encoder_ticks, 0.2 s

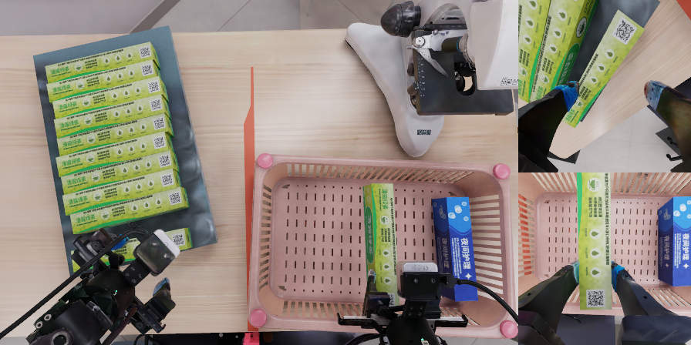R joints -34 39 -3 124 33 -26 -47, 202 -206 145, 53 -2 -85, -4 -100 -1, 26. L joints -33 -61 66 114 -46 6 62, 234 162 137, 26 -8 -96, -74 -66 -14, 79. Camera 292 -18 714, 13 -1 -99, -3 -100 0
1661,2492,2010,3457,2422,1749,1510,26,1677,1358,2798,3342,1522,2115,2753,79

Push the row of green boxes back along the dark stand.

1654,2495,2017,3462,2423,1752,1515,0,1742,1331,2793,3395,1540,2254,2710,80
